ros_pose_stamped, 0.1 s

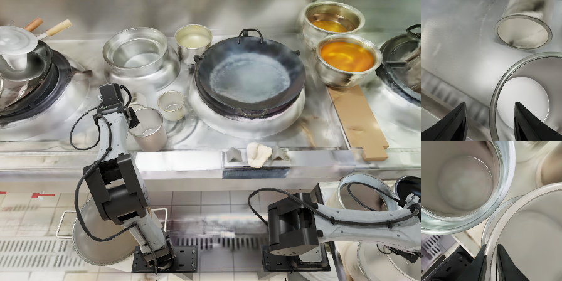R 31 -407 178, 26 -27 -93, -67 -74 3, 10. L 432 376 171, 51 28 -81, 51 -86 2, 44. Camera -111 40 859, 56 2 -83, -1 -100 -3
right_pose: {position: {x: 0.0313, y: -0.4070, z: 0.1783}, orientation: {x: 0.917, y: -0.350, z: 0.173, w: 0.081}}
right_gripper: {position: 0.0099}
left_pose: {position: {x: 0.4316, y: 0.3761, z: 0.1710}, orientation: {x: -0.917, y: -0.253, z: -0.299, w: 0.072}}
left_gripper: {position: 0.0439}

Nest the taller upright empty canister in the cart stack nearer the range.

right_pose: {position: {x: 0.0341, y: -0.4104, z: 0.1764}, orientation: {x: 0.917, y: -0.350, z: 0.173, w: 0.085}}
right_gripper: {position: 0.0000}
left_pose: {position: {x: 0.4340, y: 0.3763, z: 0.1439}, orientation: {x: -0.925, y: -0.249, z: -0.280, w: 0.067}}
left_gripper: {position: 0.0445}
